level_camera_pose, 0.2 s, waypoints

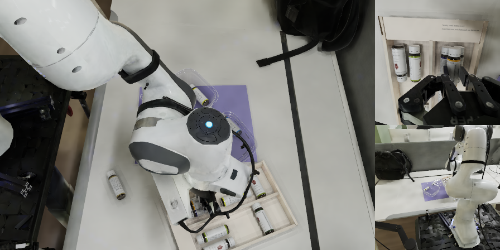R 33 834 302, 0 100 0, -37 1 93, 28. Camera 878, 0 85 53, 100 0 0
R508709326500600500463501593028

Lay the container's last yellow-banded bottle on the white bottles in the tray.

R508704326500600500464500593028
